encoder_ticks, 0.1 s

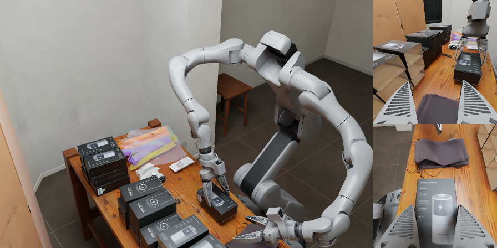R joints 36 -28 -118 -110 70 -38 6, 364 90 90, -2 42 -91, 100 3 -1, 102. L joints 69 63 4 -73 -40 -23 -66, 424 315 142, 41 -79 -47, -90 -44 -4, 119. Base. Head 0 49. Camera 1180 1017 1353, -47 -68 -56, -83 56 0
2457,1729,703,792,2843,1610,2111,102,2828,2766,2091,1222,1594,1790,1302,119,0,0,2048,2048,2606

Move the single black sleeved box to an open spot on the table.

2454,1730,702,795,2840,1611,2111,99,2828,2766,2091,1223,1594,1790,1302,79,0,0,2048,2048,2605
